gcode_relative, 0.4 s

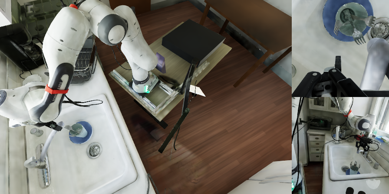R 601 -56 148, -3 -1 -100, -32 95 0, 61. Camera 408 464 904, -34 -34 -87, -71 71 0

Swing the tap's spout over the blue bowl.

G91 G1 X-0.2 Y0.3 Z-0.6 A0.0 B-0.1 C-0.3 S60.9
